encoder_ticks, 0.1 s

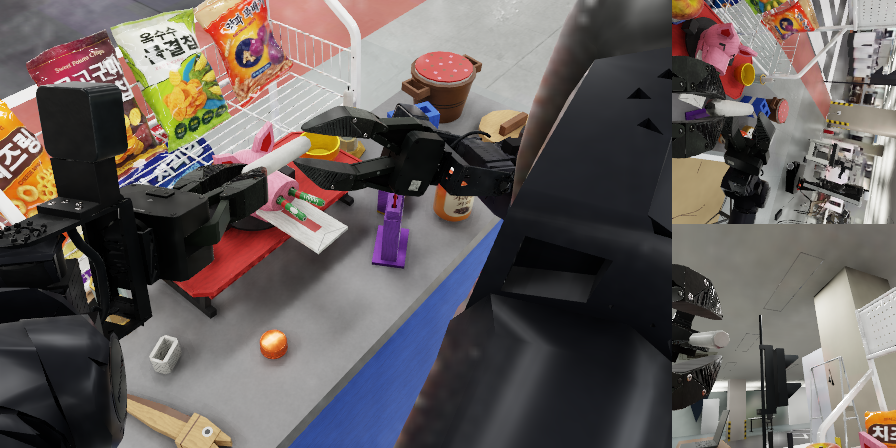R joints 19 -2 -1 -114 -106 59 10, 350 25 307, 53 78 34, 9 35 -93, 39. L joints -101 99 -115 -134 72 9 -38, 333 125 341, 21 -92 -32, -95 -27 15, 19. Camera -13 426 726, 44 -55 -71, -78 -62 0
2264,2020,2040,756,846,2722,2167,39,899,3171,738,521,2867,2151,1616,19

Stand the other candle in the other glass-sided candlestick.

2298,1958,2028,748,835,2709,2221,40,896,3113,742,571,2834,2160,1588,0
